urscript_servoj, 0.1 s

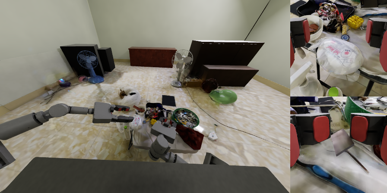R joints 126 -107 -145 -68 -43 91 77, 644 -224 56, 80 -41 -44, -45 -89 1, 9. L joints -115 -39 137 -110 -85 35 39, 615 155 173, 37 -78 -50, -92 -40 -4, 106. Torso joints 79. Base. Camera 133 3 760, 79 2 -62, 3 -100 1
servoj([2.1955, -1.8600, -2.5289, -1.1893, -0.7431, 1.5802, 1.3399]) # right
rq_move(233) # right
servoj([-2.0036, -0.6724, 2.3855, -1.9181, -1.4842, 0.6082, 0.6744]) # left
rq_move(0) # left
set_torso([0.079])
set_base([0.000, 0.000, 0.0000])

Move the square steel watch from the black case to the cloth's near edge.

servoj([2.1684, -1.8287, -2.5336, -1.2588, -0.7415, 1.5799, 1.3131]) # right
rq_move(254) # right
set_base([0.000, 0.000, -0.0004])
